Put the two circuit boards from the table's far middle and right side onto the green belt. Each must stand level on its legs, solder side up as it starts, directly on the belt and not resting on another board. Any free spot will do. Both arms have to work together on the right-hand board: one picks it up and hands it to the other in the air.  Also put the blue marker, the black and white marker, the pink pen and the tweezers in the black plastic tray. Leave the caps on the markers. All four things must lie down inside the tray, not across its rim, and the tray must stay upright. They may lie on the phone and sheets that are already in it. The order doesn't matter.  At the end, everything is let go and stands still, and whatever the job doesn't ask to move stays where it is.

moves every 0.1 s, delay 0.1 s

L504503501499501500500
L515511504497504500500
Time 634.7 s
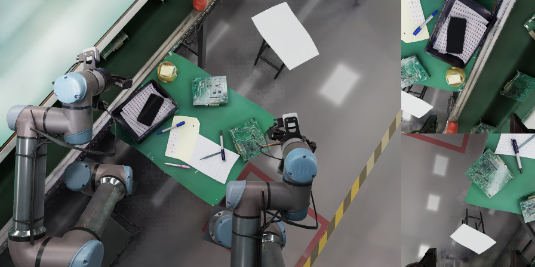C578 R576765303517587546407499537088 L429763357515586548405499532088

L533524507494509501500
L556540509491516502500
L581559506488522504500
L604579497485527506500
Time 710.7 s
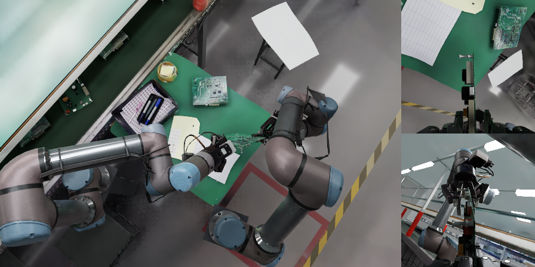C578 R552805309406471481494459591005 L526788297548577542491456590028

L504510504
L503509503
L503509503
L503508503
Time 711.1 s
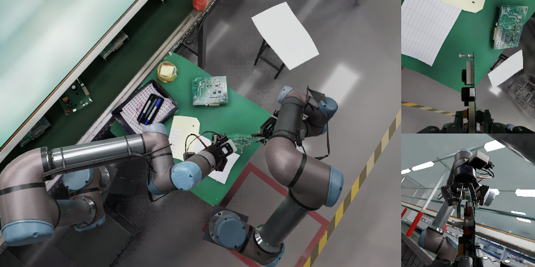C578 R552805309406471481494459591005 L527790298548577542491456590028

L502507503
L502507502
L502507502
L502506502
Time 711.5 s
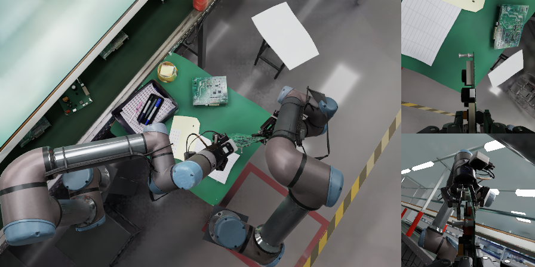C578 R552805309406471481494459591005 L528791299548577542491456590028

L501506502
L501506502
L501506502
L502506502
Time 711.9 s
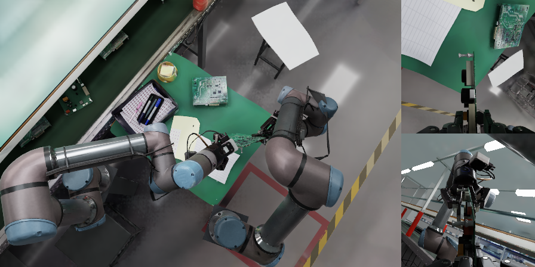C578 R552805309406471481494459591005 L528792299548577542491456590028

L502507502
L502507502
L502507502
L501506502
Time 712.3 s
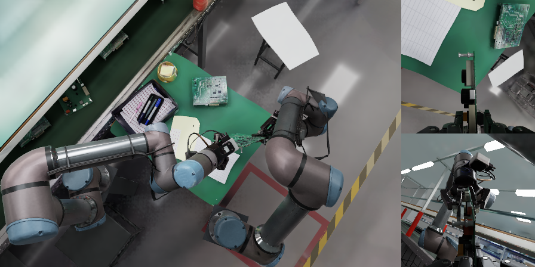C578 R552805309406471481494459591005 L529793300548577542491456590028

L501505501500500501472
L500504501500500501472
L500504500500500501472
L500503500
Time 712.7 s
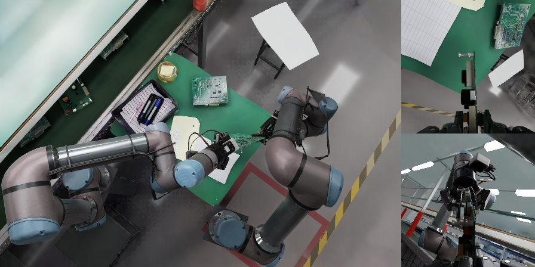C578 R552805309406471481494459591005 L529793300547577542491456590021

L500503500500500501487
L500502500500500500488
L500502500499500500488
hold
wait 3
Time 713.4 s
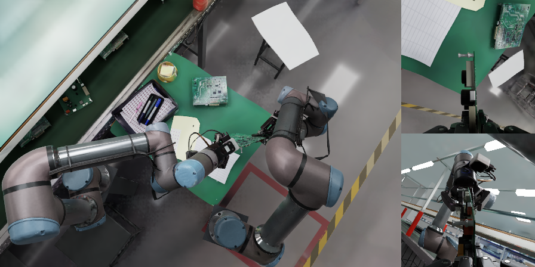C578 R552805309406471481494459591005 L529794300547577542491456590013

hold
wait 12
R500500500500500500532
R500500500500500500532
R500500500500500500532
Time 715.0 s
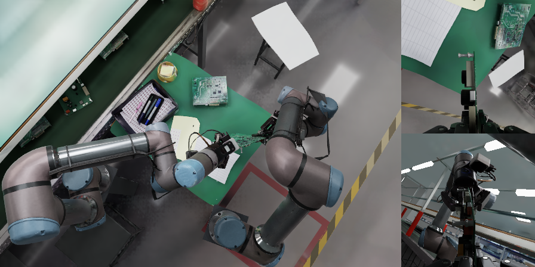C578 R552805309406471481495459591005 L529794300547577542491457590013

R500500500500500500532
R500500500500500500519
hold
hold
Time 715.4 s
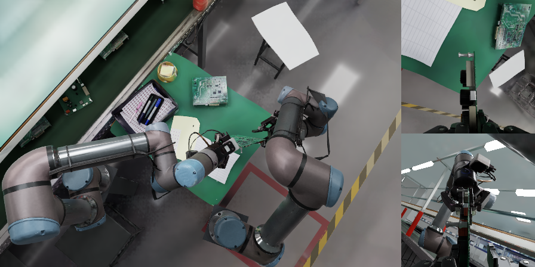C578 R552805309406471481494459591037 L529794300547578542491457590012

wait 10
R507501498500502500500
R526503493501508499500
R553505483502517499500
R581508469504526498500
R602511454505534497500
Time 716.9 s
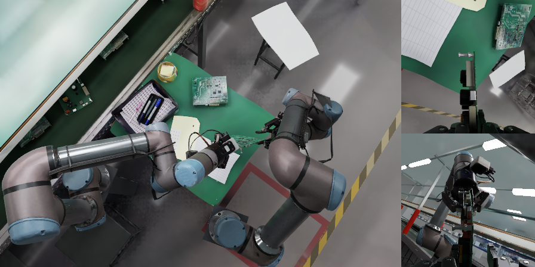C578 R558805307405472487500458591037 L529794300547578542491457590012

R612513440505539496500
R588511449504531496500
R583510443503531496500
R571509444503527497500
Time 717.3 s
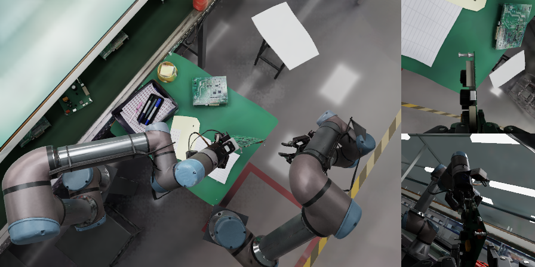C578 R582808295404474513524455586037 L529794300547578542491457590012

R557507451502523497500
R540505464502516498500
R524504477501510499500
R513503487501505499500
